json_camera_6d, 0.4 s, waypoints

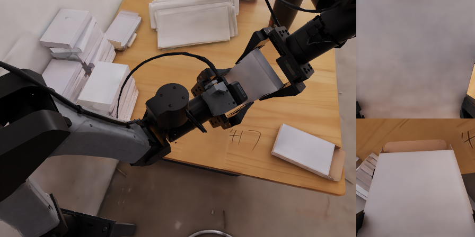R 155 -84 440, -58 40 71, 53 85 -4, 86. L 133 -69 485, 84 -48 26, 51 86 -5, 85. Camera 546, -10 -46 -88
{"right": {"position": [0.155, -0.084, 0.440], "rotation": [0.619, -0.348, 0.704, 0.527, 0.849, -0.043], "gripper": 0.086}, "left": {"position": [0.133, -0.069, 0.485], "rotation": [0.198, -0.174, -0.965, 0.512, 0.858, -0.049], "gripper": 0.085}}

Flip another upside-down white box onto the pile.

{"right": {"position": [0.155, -0.084, 0.440], "rotation": [0.619, -0.348, 0.704, 0.527, 0.849, -0.043], "gripper": 0.098}, "left": {"position": [0.132, -0.069, 0.485], "rotation": [0.201, -0.176, -0.964, 0.521, 0.852, -0.047], "gripper": 0.083}}
